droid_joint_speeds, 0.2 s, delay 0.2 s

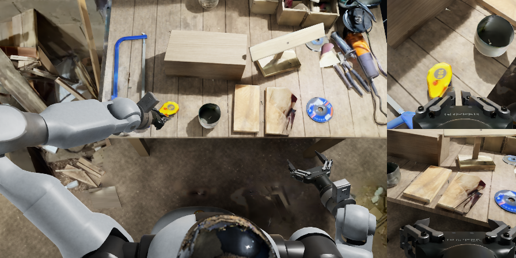R joints -120 72 71 135 19 -32 -37, 306 -337 115, 78 22 -58, 28 -96 2, 102. L joints 126 47 -56 -112 -104 18 -3, 458 141 74, 30 -34 -89, -77 -64 -1, 11. Camera 67 42 1169, 30 0 -95, 0 -100 0

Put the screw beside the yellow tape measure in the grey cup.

[0.00, 0.00, 0.00, 0.00, 0.00, 0.00, 0.00, 0.00, 0.03, 0.01, 0.00, 0.01, 0.01, -0.01, -0.01, 0.89]
